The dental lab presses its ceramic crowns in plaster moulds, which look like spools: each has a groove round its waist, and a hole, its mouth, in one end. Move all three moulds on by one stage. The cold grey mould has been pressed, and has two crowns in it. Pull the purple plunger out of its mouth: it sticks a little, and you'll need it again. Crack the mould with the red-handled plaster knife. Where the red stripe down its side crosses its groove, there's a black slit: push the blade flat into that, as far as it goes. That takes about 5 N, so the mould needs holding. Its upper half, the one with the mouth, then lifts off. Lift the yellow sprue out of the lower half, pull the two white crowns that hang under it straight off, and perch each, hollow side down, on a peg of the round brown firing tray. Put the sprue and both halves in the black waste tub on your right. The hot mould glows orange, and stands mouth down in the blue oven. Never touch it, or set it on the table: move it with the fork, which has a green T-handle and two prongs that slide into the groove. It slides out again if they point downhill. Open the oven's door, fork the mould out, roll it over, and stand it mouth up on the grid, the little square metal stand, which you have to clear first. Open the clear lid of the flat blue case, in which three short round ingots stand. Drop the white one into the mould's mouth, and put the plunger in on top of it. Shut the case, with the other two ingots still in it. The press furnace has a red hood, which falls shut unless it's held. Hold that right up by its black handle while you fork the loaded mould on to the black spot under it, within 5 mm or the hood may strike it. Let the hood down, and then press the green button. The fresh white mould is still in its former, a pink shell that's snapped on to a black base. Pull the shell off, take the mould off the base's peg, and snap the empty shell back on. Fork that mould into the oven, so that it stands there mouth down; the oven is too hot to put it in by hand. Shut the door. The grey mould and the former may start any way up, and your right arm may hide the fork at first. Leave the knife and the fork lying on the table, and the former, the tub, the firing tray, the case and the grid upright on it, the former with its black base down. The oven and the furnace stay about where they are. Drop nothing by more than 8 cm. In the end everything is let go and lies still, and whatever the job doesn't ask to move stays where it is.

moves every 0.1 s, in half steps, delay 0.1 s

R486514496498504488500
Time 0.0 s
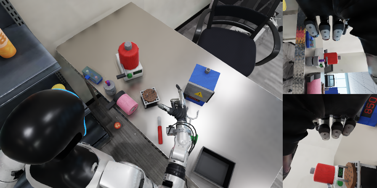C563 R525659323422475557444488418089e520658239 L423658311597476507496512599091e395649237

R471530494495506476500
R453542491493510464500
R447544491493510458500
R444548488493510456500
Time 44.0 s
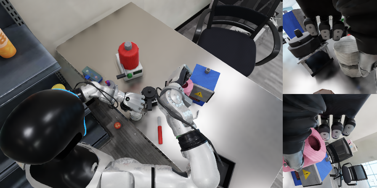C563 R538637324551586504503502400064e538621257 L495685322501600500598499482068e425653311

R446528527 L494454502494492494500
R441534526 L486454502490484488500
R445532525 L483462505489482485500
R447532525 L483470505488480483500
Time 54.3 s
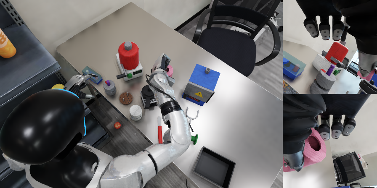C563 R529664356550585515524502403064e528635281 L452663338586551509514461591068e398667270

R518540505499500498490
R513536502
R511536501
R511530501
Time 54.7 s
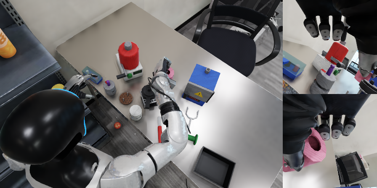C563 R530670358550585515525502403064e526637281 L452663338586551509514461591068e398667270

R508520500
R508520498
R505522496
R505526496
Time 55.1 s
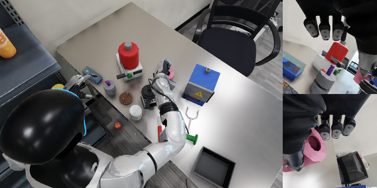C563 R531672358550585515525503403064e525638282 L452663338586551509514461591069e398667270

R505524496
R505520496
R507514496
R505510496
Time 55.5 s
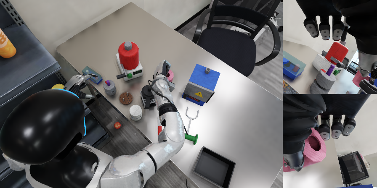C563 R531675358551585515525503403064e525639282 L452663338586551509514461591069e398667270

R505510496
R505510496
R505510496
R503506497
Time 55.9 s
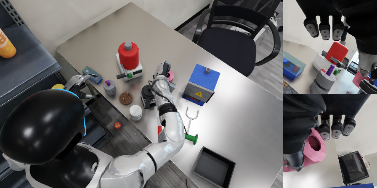C563 R531675358551585515524502403064e525639282 L452663338586551509514461591069e398667270

R501504498
hold
hold
hold
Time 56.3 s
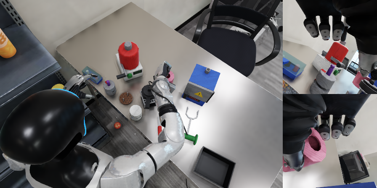C563 R532676357551585514524502403064e525639282 L452663338586551509514461591069e398667270

hold
R498478499
R497458497
R494426494
R490404495
R471398480
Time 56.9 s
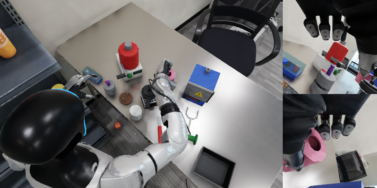C563 R532666356553584514524501403064e527636280 L452663338586551509514461591069e398667270

R452404467
R438430454502500506490
R432452454
R438470456504500505490
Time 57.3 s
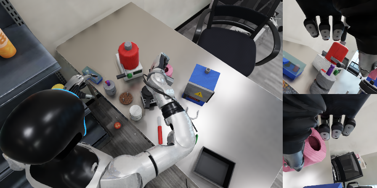C563 R523654350552584514524501403064e530631278 L452663338586551509514461591069e398667270

R459480469
R468488472
R473494475
R474496477
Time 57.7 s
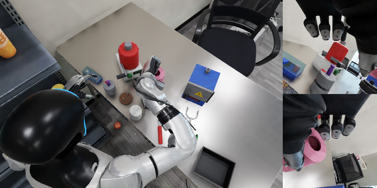C563 R516653344551585514524501403064e531632277 L452663338586551509514461591069e398667270

R478496482502504501490
R481496485
R486498488
R491504490
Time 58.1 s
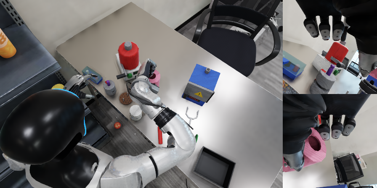C563 R513652341551585514522502403064e531633277 L452663338586551509514461591069e398667270

R491510492
R492512494
R494512494
R497506497
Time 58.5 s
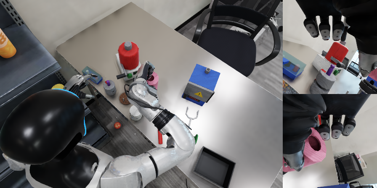C563 R511654340551585514522502403064e530635276 L452663338586551509514461591069e398667270

hold
hold
hold
R500506500
R500512500
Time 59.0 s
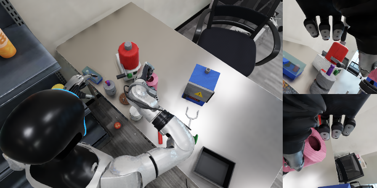C563 R511655340551585514522502403064e530635276 L452663338586551509514461591069e398667270

R500516500
R501516502
R501512502
R502512501
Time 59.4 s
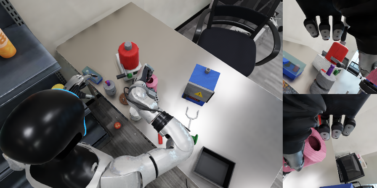C563 R511657340551585514522503403064e530637276 L452663338586551509514461591069e398667270

R502514501
R502518501498502501490
R502518501
R502514501
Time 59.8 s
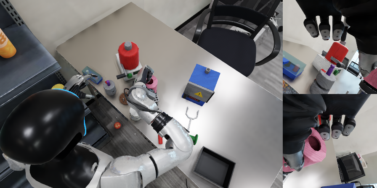C563 R511660340550585513522502402064e530638276 L452663338586551509514461591069e398667270

R504512499
R501516496496502499490
R500520494494500500490
R500522494492500500490
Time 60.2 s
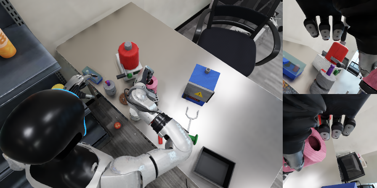C563 R511661340551585513521502402064e529639275 L452663338586551509514461591069e398667270

R502524493492500500490
R501524491490500501490
R501528489487500500490
R501532489487500500490
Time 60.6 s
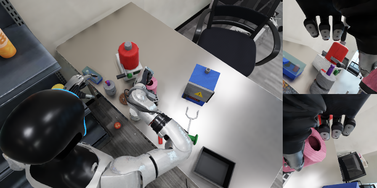C563 R511662340550586513521502402064e529639275 L452663338586551509514461591069e398667270

R501530489487500500490
R501528489489500499490
R500530487489500499490
R500530487489500499490
R498530488487500500490
R500530487487500500490
R500530487487500500490
R500528487487498500490
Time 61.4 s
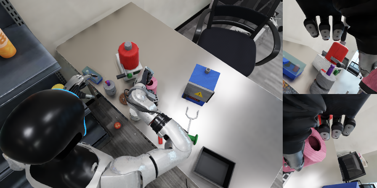C563 R511662340551585513521502402064e529639276 L452663338586551509514461591069e398667270

R501524489489498499490
R500518492491500499490
R502514493494500500490
R503510495
R503504497498500499490
R504500499
R504496499500500500490
R502490501
R502484501
R502478501
R502480501
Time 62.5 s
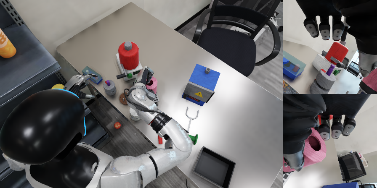C563 R511660340551585512521501402064e529638276 L452663338586551509514461591069e398667270

R501486502
R501492502
R501492502
R501492502
R501492502
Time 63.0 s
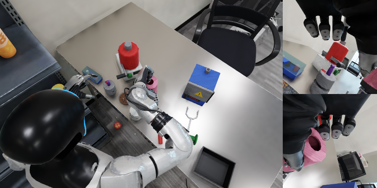C563 R512659340550585512521501402064e530638276 L452663338586551509514461591069e398667270

R501494502
hold
hold
hold
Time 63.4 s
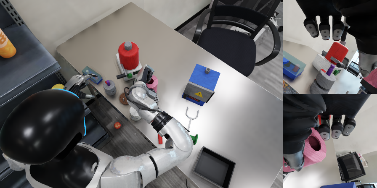C563 R512659340550586512521502402064e530637276 L452663338586551509514461591069e398667270

hold
R514500512502496499490
R531498526502492499490
R550498541500490500490
R556500548498488501490
R559502549498488501490
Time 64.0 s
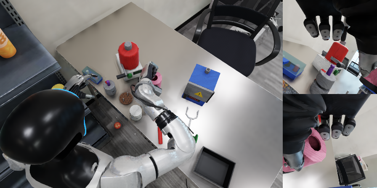C563 R518658346550585517528503404064e531634276 L452663338586551509514461591069e398667270

R561504550498488501490
R561508548496488501490
R562514546496488501490
R548538533496490501490
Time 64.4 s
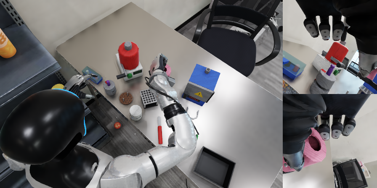C563 R528658355548585521535503407064e530632278 L452663338586551509514461591069e398667270

R534558523496494499490
R518564511
R514558504
R510548499
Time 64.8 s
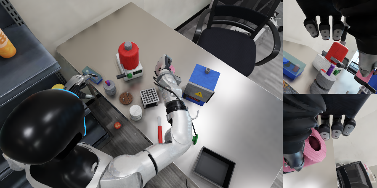C563 R531667358546586521539502408064e528633280 L452663338586551509514461591069e398667270

R506538500
R504532499
R504528499
R504526499
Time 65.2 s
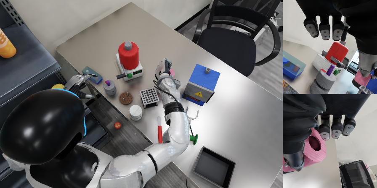C563 R532672358547586521538502408064e527636281 L452663338586551509514461591069e398667270

R502524499
R502524499
R504524499
R504520499
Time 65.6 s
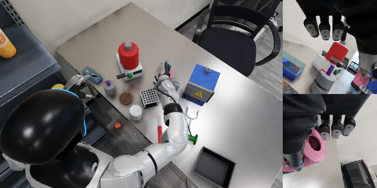C563 R532675358547586521538502408064e526637281 L452663338586551509514461591069e398667270

R503514497
R501508498
R499508498
R499508498
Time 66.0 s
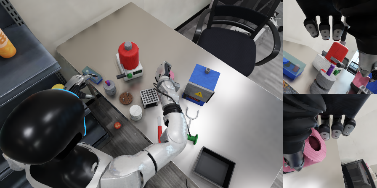C563 R532675358547586521538502407064e526638281 L452663338586551509514461591069e398667270

R499506498
R499506498
R499506498
R499506498
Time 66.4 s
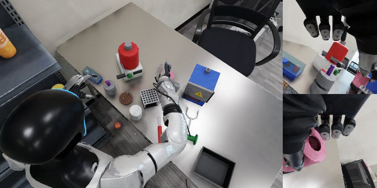C563 R532676358547586521538502407064e526638281 L452663338586551509514461591069e398667270

R501506498
R501504498
R501504498
R501504498
R499504498
R499504498
R499504498
R499504498
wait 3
L501498502499498498500e502500499
L500494506500494492500e504502501
L498490515499488482500e509506501
L499484525498482471500e514508506
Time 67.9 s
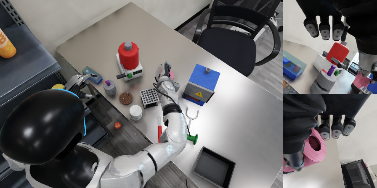C563 R532676358547585521538502408064e526638281 L452662339587548512509461592069e399668270

L498486534493474464500e519512509
L493492540490468459500e522512512
L490498543485464457500e527514513
L486508544482460455500e531514513
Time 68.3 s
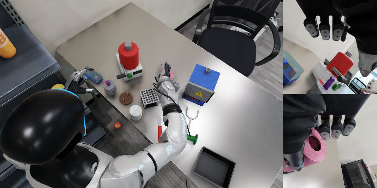C563 R532676358547585521538502408064e526638281 L451660345592528526484465592069e403670272

L486520544478456456500e534516517
L489534539473454460500e537514518
L493544531471454467500e539512519
L498556521467454475500e541512519
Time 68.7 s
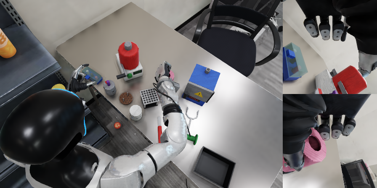C563 R532676358547585521538502408064e526638281 L448664352586510549452485587069e409672275

L505564509465456481500e543510518
L514566498464462490500e544508520
L521564487464466499500e544506520
L527558479466472506500e544504520
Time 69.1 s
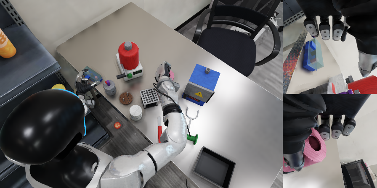C563 R532676358547585521538502408064e526638281 L449674353572514568431506572069e416674278

L532552469469478514500e543502518
L535542464472484519500e541500517
L537532464478490524500e538498515
L536520466482496524500e536498514
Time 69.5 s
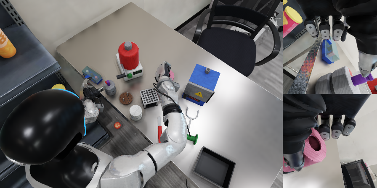C563 R532676358547585521538502408064e526638281 L452681348560532573421509561069e423674281

L534512469487500525500e533496511
L531504472491502524500e528496510
L528500475494502521500e524496509
L523498480496504516500e519496507
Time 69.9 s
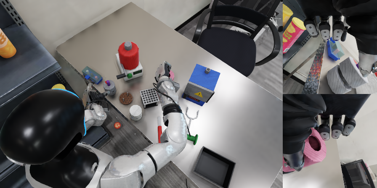C563 R532676358547585521538502408064e526638281 L456682343553544572419502559069e427673282

L519498488499506511500e514498504
L515498493499504504500e507498502
L514496498
L512494498
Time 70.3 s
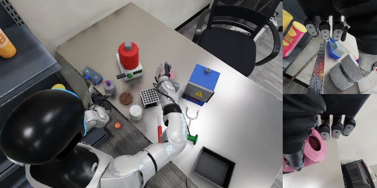C563 R532676358547585521538502408064e526638281 L457682342552547572419499559069e429673283

L512496498
L512496498
L510496499
L506498500
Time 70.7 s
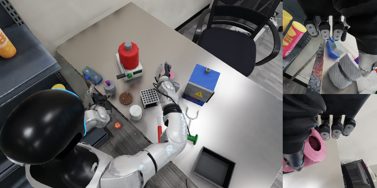C563 R532676358547585521538502408064e526638281 L458682342553547571420500560069e429673283

hold
hold
hold
R499502498500500500523
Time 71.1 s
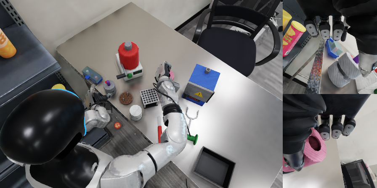C563 R532676358547585521538502408064e526638281 L458682342553547571420500560069e429673283

R499502498500500500523
R500502500500500500517
R500486508506500500500
R500484508506500500500
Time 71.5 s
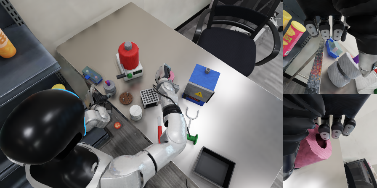C563 R532678357547586519538499407082e526638281 L458681342553547571420500560069e429673283

R500486508
R500488506
R501492504 L502508508500498500500
R501496502 L505518515500494500500
